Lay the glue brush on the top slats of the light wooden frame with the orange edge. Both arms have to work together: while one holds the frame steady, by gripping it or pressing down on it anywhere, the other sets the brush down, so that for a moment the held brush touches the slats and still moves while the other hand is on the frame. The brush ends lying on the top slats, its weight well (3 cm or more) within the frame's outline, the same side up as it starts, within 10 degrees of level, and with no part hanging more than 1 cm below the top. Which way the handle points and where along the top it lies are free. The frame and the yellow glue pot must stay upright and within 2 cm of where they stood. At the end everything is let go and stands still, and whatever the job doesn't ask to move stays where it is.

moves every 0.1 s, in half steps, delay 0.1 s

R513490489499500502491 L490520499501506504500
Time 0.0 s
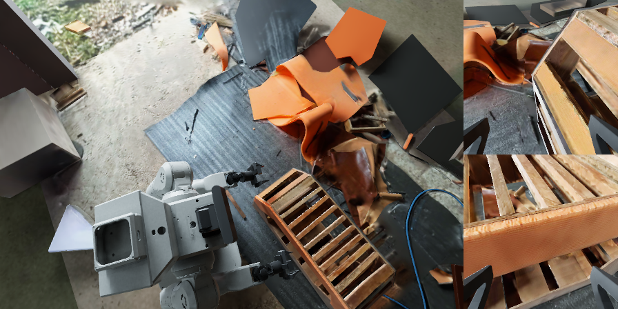C570 R582842227590537522525499403089e428830193 L549843347590536525526501404089e396830301

R526484480501502504491 L479544494502512509500
R541474472501502504478 L468564495503516511494
R545468473499502504483 L460576495504518516494
R545468473498500506492 L460578495504520516500
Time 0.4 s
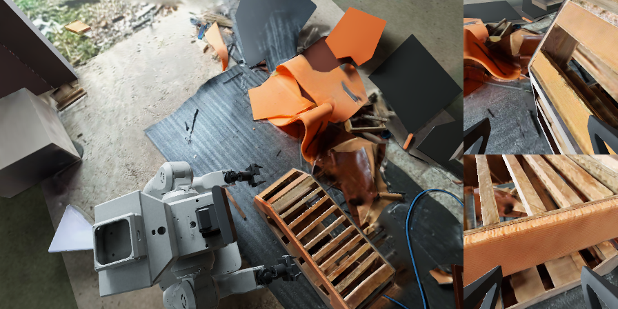C570 R587839223589541521523499403067e432832193 L546850347590540518518504402085e393828305

R529478485 L474548495502512509500
R531480484499500502484 L475550499503512511495
R537482477501502504484 L471560494503516513495
R542478476500502506492 L465570490503520513500
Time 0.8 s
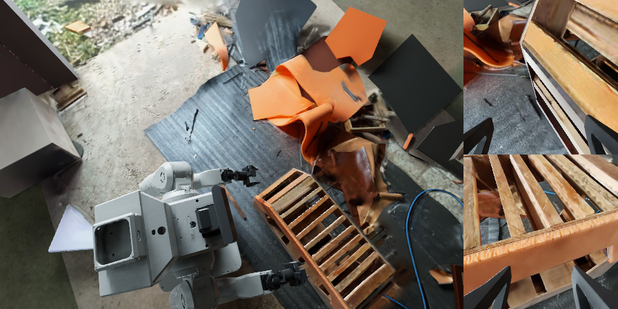C570 R594834217587544520523500403046e442835191 L540862346588547508505508400079e387825314

R534478482e543508479 L472554496503512511500
R533482484501500502484e544506475 L472552496501512511495
R538488475500500506484 L469562491501516511495
R546488469498502508491 L466568488503518513500
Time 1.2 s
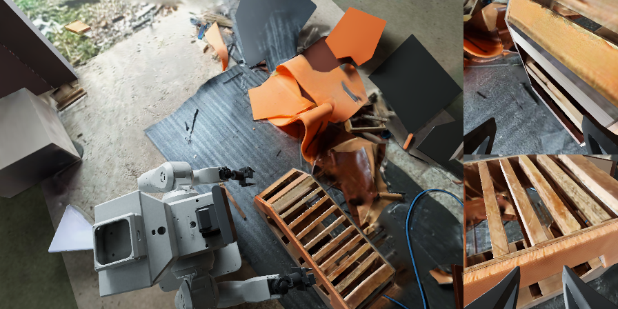C570 R601831213586547519522500402029e451837188 L535872346585552500494510401074e384823322

R536484481 L471556498503512511500
R535486485501500502484 L474550495503512511500
R541494478501500504484 L469560491503516511500
R549498472500500506492e561498467 L464570488503520513500
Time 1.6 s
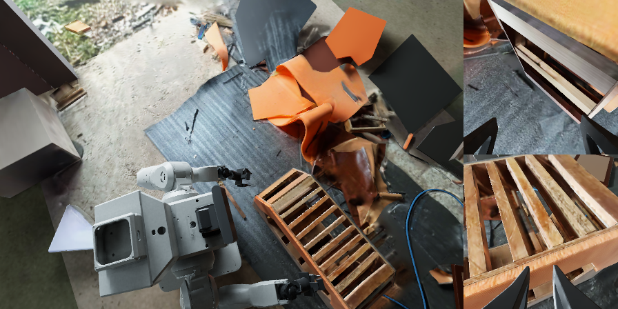C570 R609829208585549518521500402012e461837185 L529883345581559493482512402074e382821328

R535492479e544496467 L473552499501512511500
R537492477497502503488 L475548499503510511491
R542500476498502506488 L471560492503516511492
R551506473500502508500 L468570489503520513500
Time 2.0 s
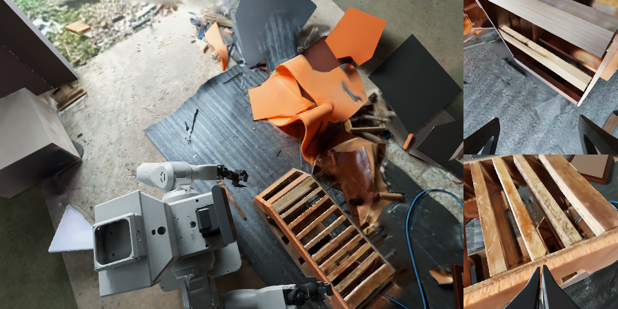C570 R617829202584552516519500402000e469837181 L523894345575565486471513405065e382819335

R536498483e541492470 L473552499501512511500
R534504482e534488466 L479546502504510509496
R539518478497502503500 L474556495504516509500
R544532475498502508500 L470568490503520513500
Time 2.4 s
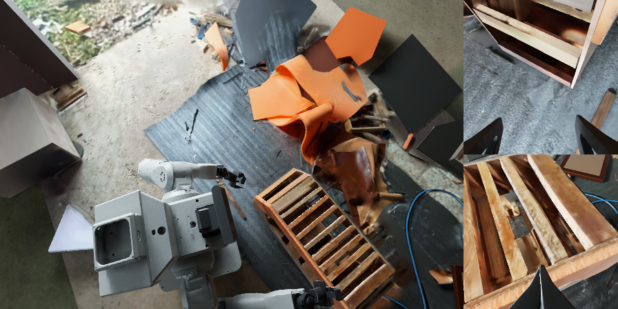C570 R625829197583554515518499402000e477836177 L518904344568570480460513409062e384818340

R530520488500500506500 L475548499501510511500
R515510498e518490474 L477546500504510509495
R506512500499500502500e506490471 L472558494504516509495
R505522497 L469570491503520513500
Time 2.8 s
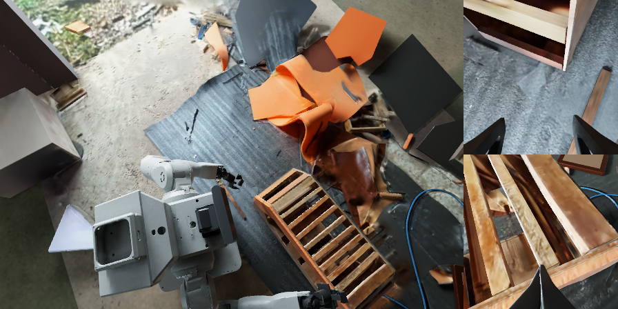C570 R629832196582556515518501402000e481834175 L513915343561576475450512414057e386818345

R501518496 L477548502503510511500
R498516501 L481544503504510509495
R497518503e498492477 L474556495502516509495
R499518504e500490471 L469570493503520513500
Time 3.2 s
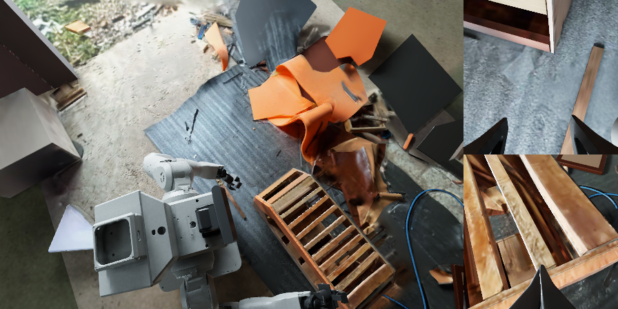C570 R630834196582555514517501401000e482833172 L507926343552580471440510420053e390819348

R496516501 L477548502504510509500
R498516493 L482544499504510509500
R497516497 L477556494503516511500
R496518499e499490473 L471570494503520513500
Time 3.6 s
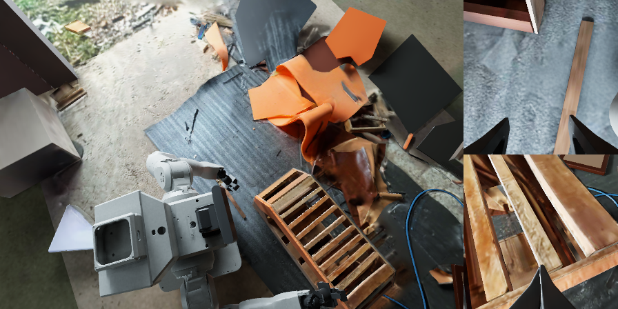C570 R630836196582556515518500402000e482832168 L502937343542585469431507428053e395821351

R496514501e501486467 L481546501502510509500
R495514496 L482544503502510507500
R497516495 L478554496504514509500
R496518499 L474560495503516511500
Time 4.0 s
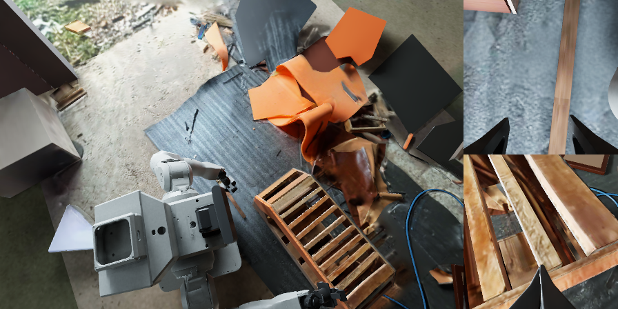C570 R630837196582556515518500402000e482831165 L497945344535588467425505434053e399823352

R494518498e499488473 L481546495502510509500
R494516500e501486467 L488536497501506504500
R495514496 L490532491
R498512493 L487530486499502504500
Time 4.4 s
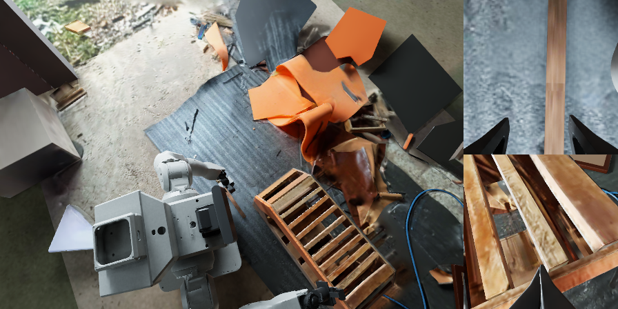C570 R630839197581556516518501402000e482829162 L493954346528590467420502440053e405825352

R496512499 L489524487
R496512499e501486473 L493520488
R496512499e503484468 L494518490
R495512496 L494518490
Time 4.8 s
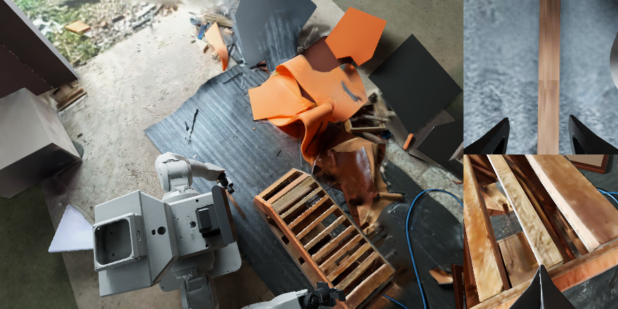C570 R630839196582555515517501402000e482829160 L491958345526591466420501441053e407826351

R495512496 L493518488499502502500
R494512500 L493516488
R494512498e503486476 L497510489
R494512498e503486476 L501506490
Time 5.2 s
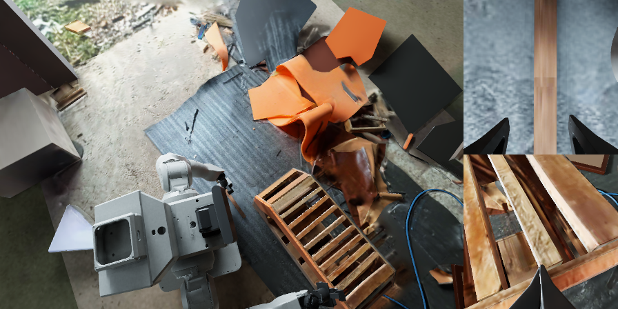C570 R630839196582555515517501401000e482827157 L490961345525591466419500441053e408827351

R494510498 L501504490
R497508497 L499504487
R498508501 L499504487
R498508501 L499504487
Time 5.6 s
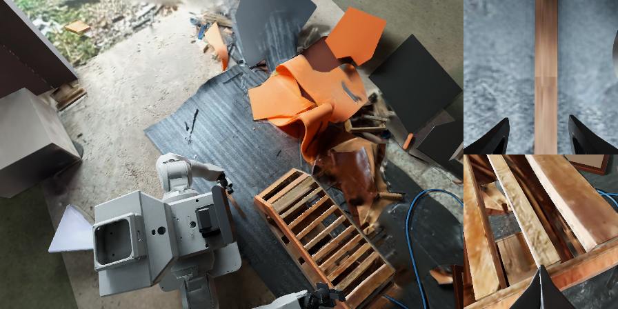C570 R630839195582555515518500402000e483825154 L490961345525591466419500441053e408827350

R498506501 L498504491
R498506499 L499502496
R498506499
R498506501
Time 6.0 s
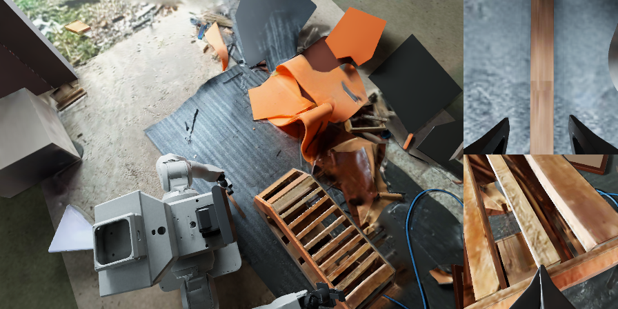C570 R630839195582555515517500402000e483825154 L489961344525591466419500441053e409827350

R498504501
R498504499 L500506500
R498504499 L500512500
R498504499 L499510498
R498504499 L499510496
R498504499 L499512496
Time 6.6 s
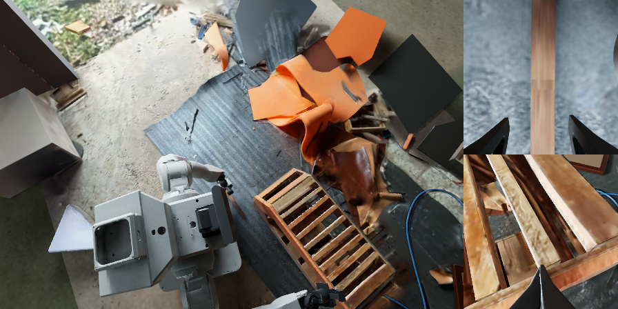C570 R630839195582555515518500402000e483825154 L489963344525591466419500441053e410828349

R498504499 L499510498
R498504499 L501510498
R498504499 L501512496
R498504501 L499510498
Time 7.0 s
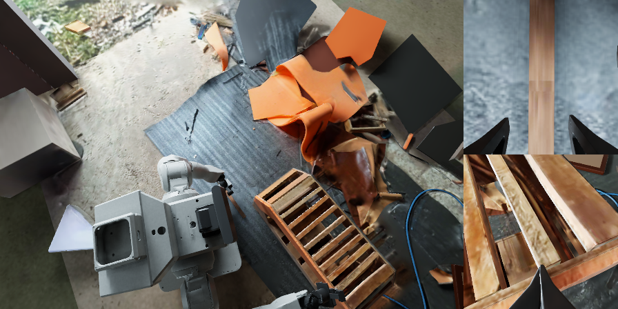C570 R630839195582555515518500402000e483825154 L489966344525591466419500441053e411829348

L499510496
R498504499 L499514498
R498504499 L499512498
R498504501 L501510498
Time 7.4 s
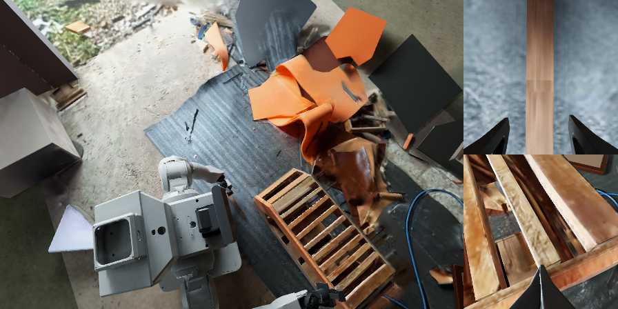C570 R630839195582555515518500402000e483825154 L489967344525591466419500441053e413830347

L502512499
R498504499 L501512498
L501510498
R498504499 L501512496
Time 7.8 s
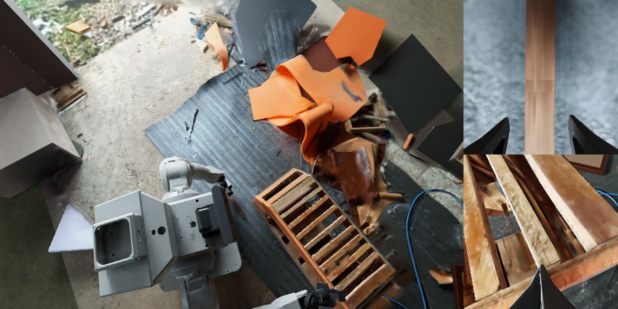C570 R630839195582555515518500402000e483825154 L489970343525591466419500441053e415831346

L501514498
R498504499 L501512498
R498504501 L503508497
L501508498
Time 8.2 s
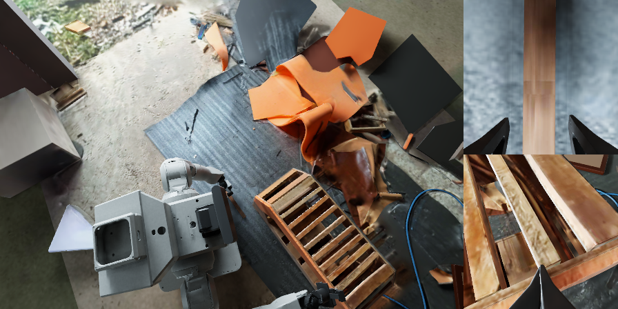C570 R630839195582555515518500402000e483825154 L489972343525591466419500441053e417832345

L501508498
R498504499 L501508498
L501508498
L501508498
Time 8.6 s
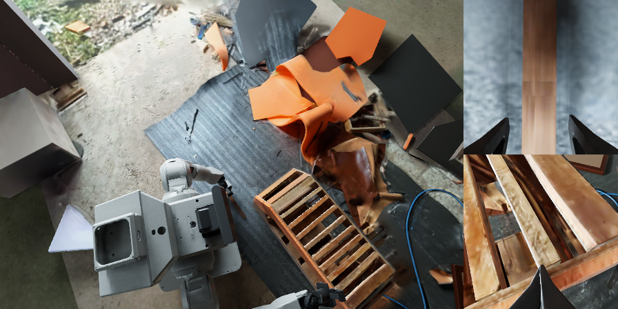C570 R630839195582555515518500402000e483825154 L489974343525591466419500441053e419832344

R498504501 L501508498
L501508498
L500500500
L500500500500500500500
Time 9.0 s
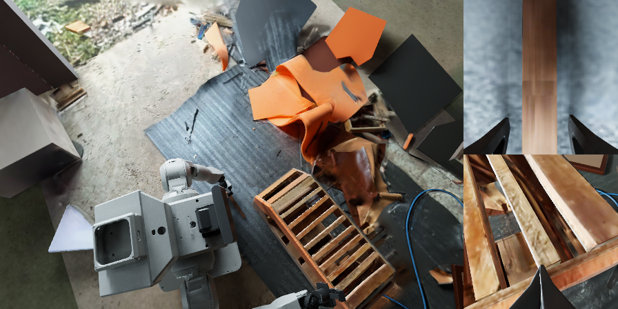C570 R630839195582555515518500402000e483825154 L489974344525590465419500442052e420833344

R498504499
hold
R498504501 L500498500
L498498499
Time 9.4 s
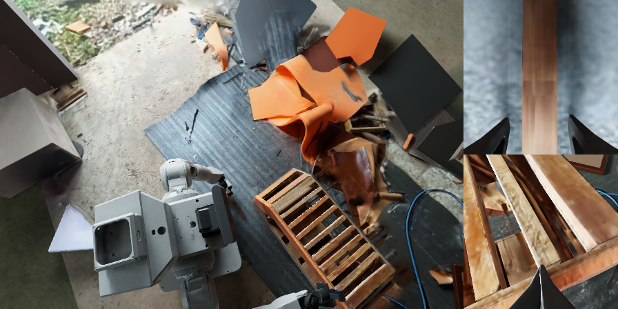C570 R630839195582555515518500402000e483825154 L489974344525590465419500442052e420833344

L498498499500500500460
L498498501500500500460
L496498501499500502462
L496500499499500502473
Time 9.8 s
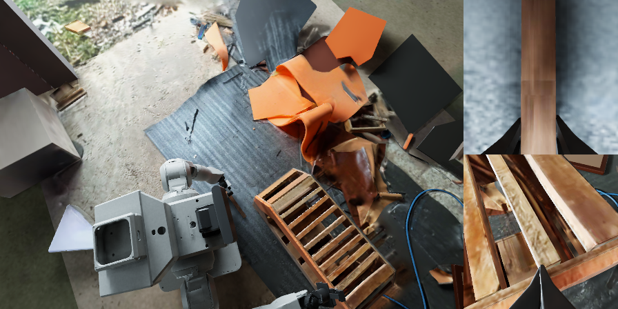C570 R630839195582555515518500402000e483825154 L489974344525590465419500442028e420832344

L498500499500500500473
R498504499 L499500502500500500473
L498484501
L500470500
R498504501 L499438498
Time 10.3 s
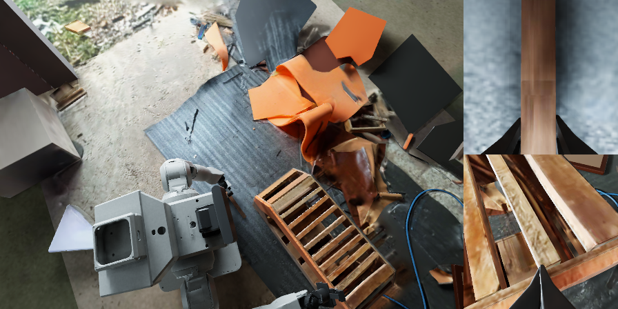C570 R630839195582555515518500402000e483825154 L489971342525590464419500442028e416831346

R498504501 L496416507
L493396509
L490392508
R498504499 L491434502
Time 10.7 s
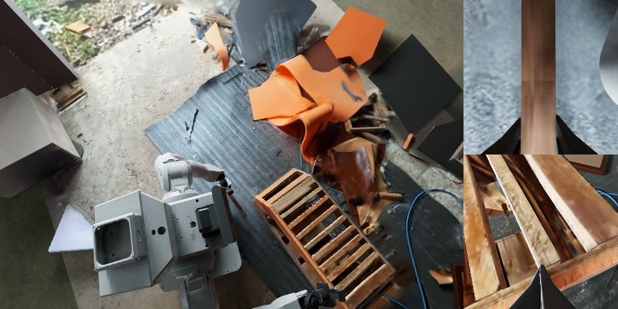C570 R630839195582555515518500402000e483825154 L490955343525590465419500441028e405825351

R498504499 L492478500
hold
R498504499 L502500494
L503500497
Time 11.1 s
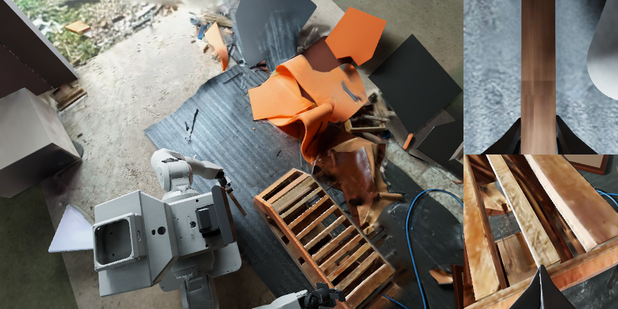C570 R630839195582555515518500402000e483825154 L489949344525590465419500442028e399821356

R498504501 L501500496
R498504501
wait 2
R498504499 L507478496501506498490
L515456492499514498490
R498504499 L527420485497522495490
L532396496502528494490
R498504501 L537384500502528492490
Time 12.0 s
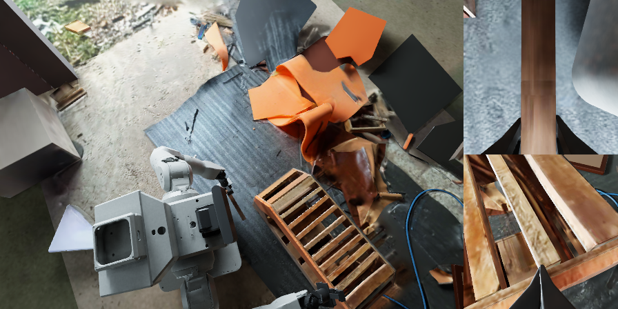C570 R630839195582555515518500402000e483825154 L492936339521589460412500453028e398817361

R498504499 L538386498502528494490
R498504499 L536388491500526494490
L534388489500524494490
L536388489500520494490
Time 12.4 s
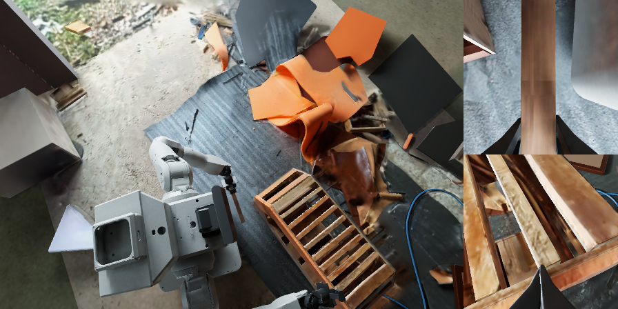C570 R630839195582555515518500402000e483825154 L499914336517588456405504470028e398809372

L538388490499518496490
L541388486499518496490
L545386486500516494490
R498504501 L549386487500512494490
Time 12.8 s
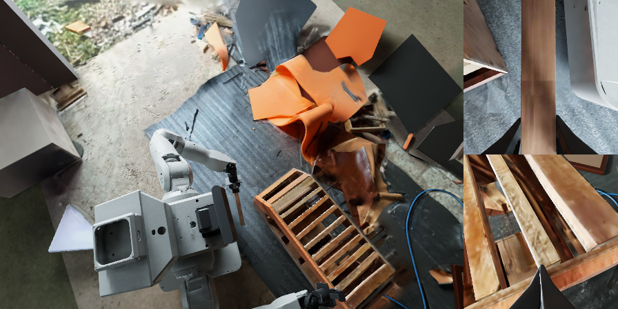C570 R630839195582555515518500402000e483825154 L506892332513587453402505482028e401804380

R498504499 L549388487499510496490
L550390483499508496490
R498504501 L555390482500506494490
L555390480500506494490
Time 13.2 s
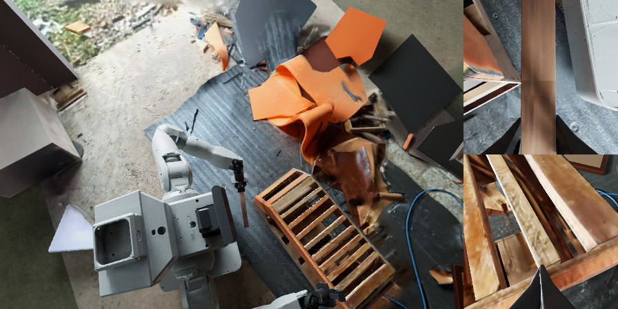C570 R630839195582555515518500402000e483825154 L515871329512587452401507488028e407802385

L555390480499506496490
L560390479499504496490
L564390480500502494490
L565400474498502493490
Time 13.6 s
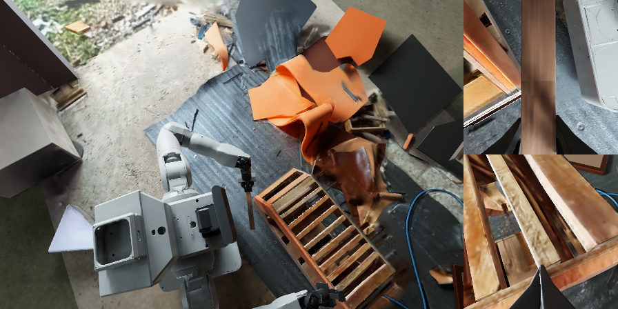C570 R630839195582555515518500402000e483825154 L523853325511587451401507490028e415803387

R498504499 L545436479
L544444477
R498504499 L530460483
L556442472
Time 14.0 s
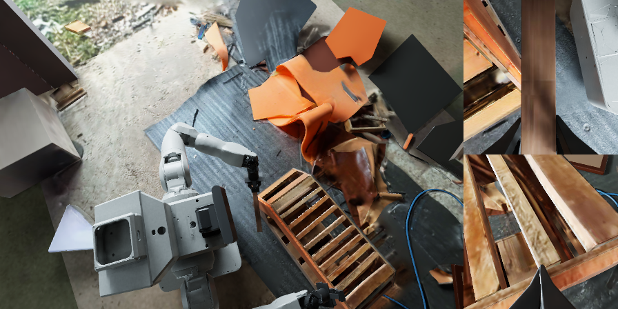C570 R630839195582555515518500402000e483825154 L531841321511586450401508491028e425806388

L577428461
L584432453501498498490e614522486
L588436452e618516487
R498504501 L588444458e616508486
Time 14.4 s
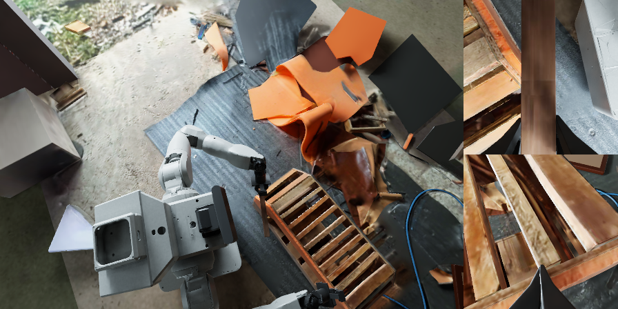C570 R630839195582555515518500402000e483825154 L542830313512586450401508491028e441809386

R498504499 L569458469e587500493
L568464465501496498490e586500489
L568470465502494499490
L570474463
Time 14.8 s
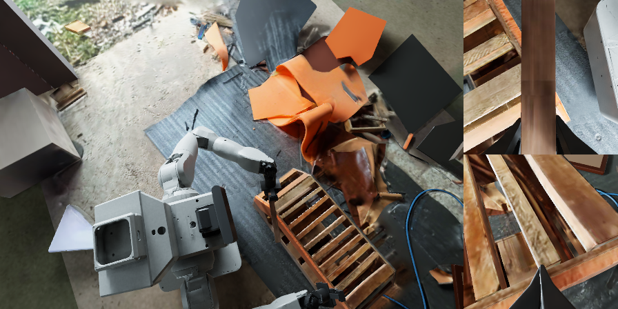C570 R630839195582555515518500402000e483825154 L554825307512587451401508488028e456810383

L549480474
R498504499 L549486472500496500490
R498504501 L555496467501494502490e563494482
L567496460502492501490e572492478
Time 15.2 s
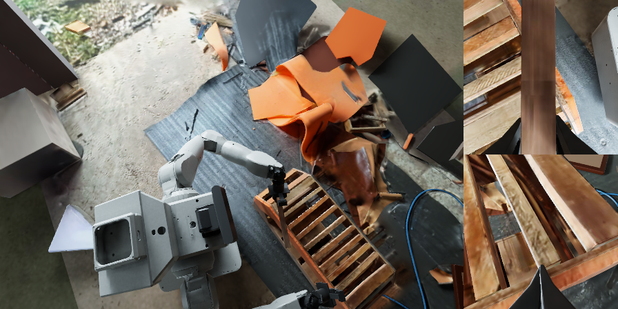C570 R630839195582555515518500402000e483825154 L563825300512587453401506486028e468811379

R498504499 L551486473
R498504499 L549488474501494498490
L555498465499494502490
R498504499 L566504462501492502490
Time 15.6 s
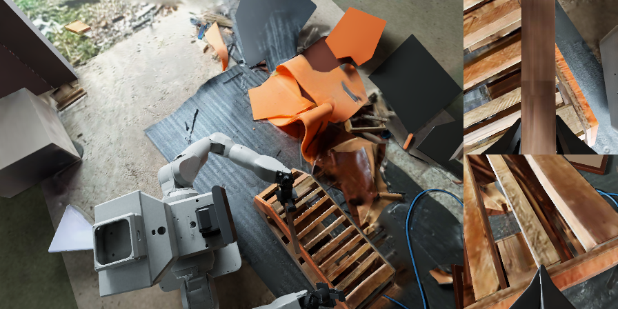C570 R630839195582555515518500402000e483825154 L574824294514588454402506482028e479811374

R498504499 L546494467
L546492467500494500490
R498504499 L553498465501492502490
L567502460503490503490e563488461
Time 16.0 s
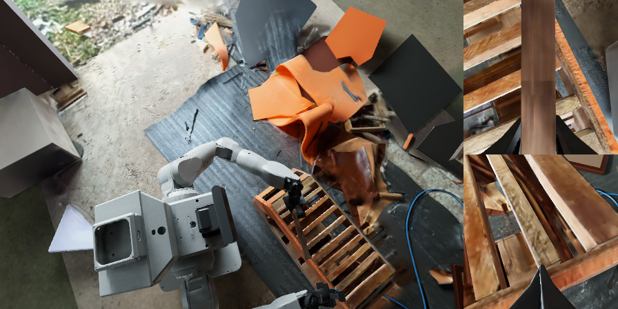C570 R630839195582555515518500402000e483825154 L583825288514588455403504477028e489811367

R498504499 L547494465e545490471
R498504499 L544496469500494500490
L550506468501492502490
L554516469503490503490
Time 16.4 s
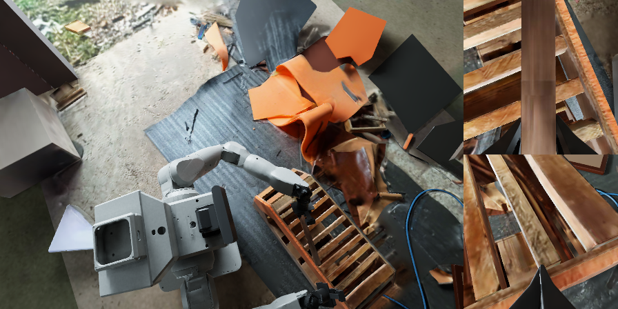C570 R630839195582555515518500402000e483825154 L591825281514589456404503474028e496810361

R498504499 L544508469502494501490
R498504501 L527510476500496500490
L520518489502494501490
R498504499 L514524495501494502490
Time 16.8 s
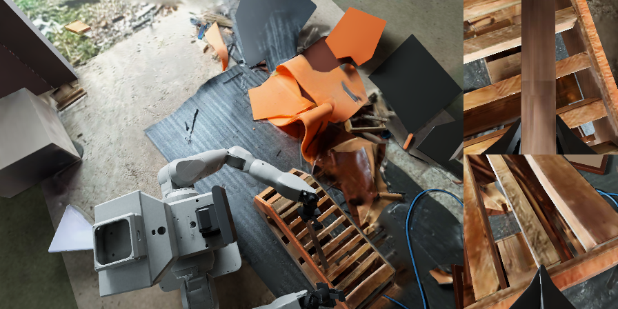C570 R630839195582555515518500402000e483825154 L599828276516589458405502469028e502810353

L509522496e497516474
R498504499 L509518496502496501490e495518474
R498504499 L505516491
L501514488499498502490
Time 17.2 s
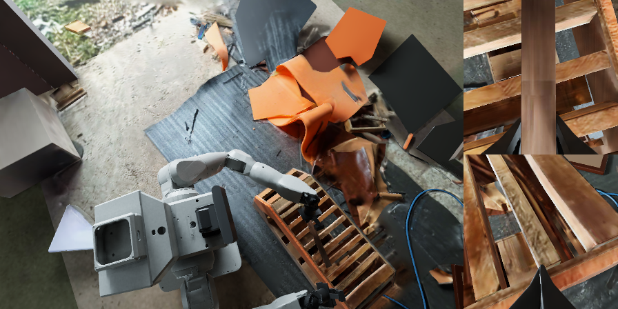C570 R630839195582555515518500402000e483825154 L601833276516590460406501466028e502812350

L505512495
R498504501 L509512498500496500490
L506508500
Le497508489
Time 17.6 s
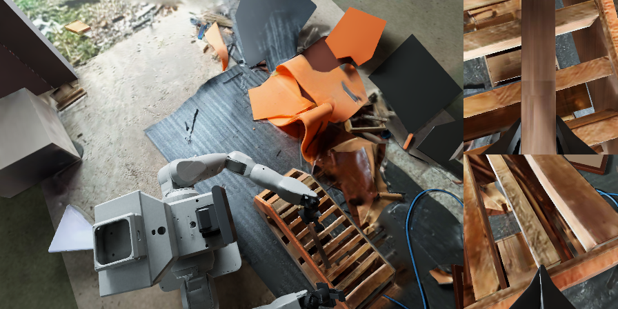C570 R630839195582555515518500402000e483825154 L602835275516590460406501465028e502813348

R498504499 Le498506491
hold
R498504499
hold
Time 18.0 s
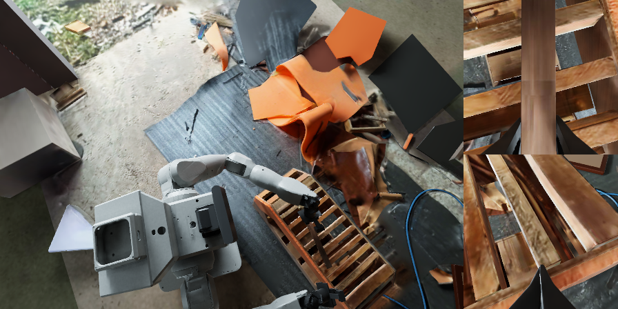C570 R630839195582555515518500402000e483825154 L602835275516590460407501465028e501814347

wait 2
R498504499 L500506500
L502512501
L502512501
R498504499 L502512501
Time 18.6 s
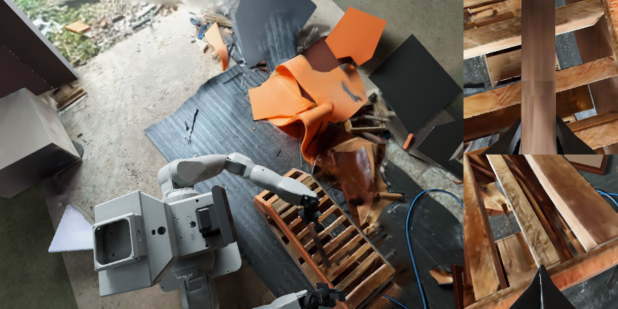C570 R630839195582555515518500402000e483825154 L602837275516590460407501465028e501814346

L501512502
R498504499 L501512502e491514481
L502512501e490516476
L499516496
